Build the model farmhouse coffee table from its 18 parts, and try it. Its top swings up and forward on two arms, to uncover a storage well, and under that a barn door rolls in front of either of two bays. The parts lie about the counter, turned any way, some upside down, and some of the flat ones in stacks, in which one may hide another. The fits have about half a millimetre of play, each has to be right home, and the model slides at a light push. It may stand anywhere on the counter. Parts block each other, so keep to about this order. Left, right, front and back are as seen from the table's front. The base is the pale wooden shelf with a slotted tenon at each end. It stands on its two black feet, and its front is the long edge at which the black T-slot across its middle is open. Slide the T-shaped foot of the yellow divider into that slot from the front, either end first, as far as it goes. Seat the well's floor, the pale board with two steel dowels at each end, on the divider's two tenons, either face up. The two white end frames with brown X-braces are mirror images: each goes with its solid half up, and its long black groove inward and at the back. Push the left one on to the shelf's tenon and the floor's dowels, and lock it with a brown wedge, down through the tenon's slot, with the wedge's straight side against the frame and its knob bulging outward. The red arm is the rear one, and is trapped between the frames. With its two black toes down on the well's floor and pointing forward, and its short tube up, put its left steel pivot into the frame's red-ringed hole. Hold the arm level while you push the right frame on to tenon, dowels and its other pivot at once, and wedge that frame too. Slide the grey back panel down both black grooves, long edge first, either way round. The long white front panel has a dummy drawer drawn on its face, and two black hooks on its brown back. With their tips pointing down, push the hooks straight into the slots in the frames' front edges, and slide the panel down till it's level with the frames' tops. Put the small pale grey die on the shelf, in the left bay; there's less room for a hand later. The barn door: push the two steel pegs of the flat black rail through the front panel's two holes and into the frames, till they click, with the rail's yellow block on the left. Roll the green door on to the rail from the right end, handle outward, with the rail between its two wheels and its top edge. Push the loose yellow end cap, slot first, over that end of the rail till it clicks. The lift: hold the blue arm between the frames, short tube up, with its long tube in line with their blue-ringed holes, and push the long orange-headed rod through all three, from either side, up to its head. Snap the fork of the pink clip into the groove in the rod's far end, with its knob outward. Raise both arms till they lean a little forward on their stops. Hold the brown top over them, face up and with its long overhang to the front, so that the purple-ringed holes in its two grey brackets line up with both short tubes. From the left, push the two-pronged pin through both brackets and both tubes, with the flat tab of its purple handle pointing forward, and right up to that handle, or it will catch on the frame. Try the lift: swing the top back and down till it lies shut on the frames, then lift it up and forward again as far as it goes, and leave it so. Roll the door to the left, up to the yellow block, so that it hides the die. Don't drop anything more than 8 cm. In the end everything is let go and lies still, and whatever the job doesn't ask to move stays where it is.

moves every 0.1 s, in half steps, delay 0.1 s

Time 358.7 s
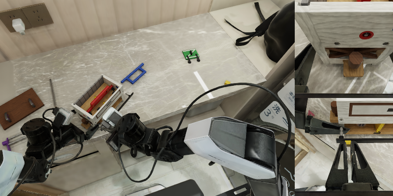C559 R462651310428551547555501583008 L443659324551537578583501445090

L503502499498500499460
L503502499498500499460
L503502499498500499460
L504504499
L503504499
L503502499
L503502499
L503504499
L503504499
L503502499
L503504499
L503504499
L503502499
L503502499
L504504499
L503504499
R494502504 L503502499
R491504508500502500493 L503502499
R493504508 L503502499
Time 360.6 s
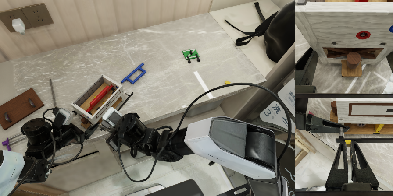C559 R462650311428550548555501583008 L443659324551537578583501445090

R492508506498502499493 L503504499
R489506509 L503504499
R492506506 L503502499
R497506503 L503502499
R501506503 L503502499
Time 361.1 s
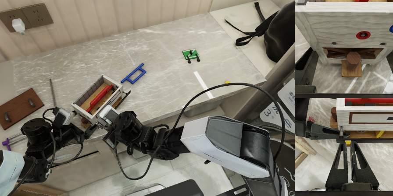C559 R460651312428550548556501583008 L443659324551537578583501445090

R501506503 L503504499
R500506500 L503504499
R500506500 L503502499
R500506500
R500506500 L503502499
R500506500 L503502499
R500506500 L503502499
R500504500 L503502499
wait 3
R495500503
R492500506500502500493
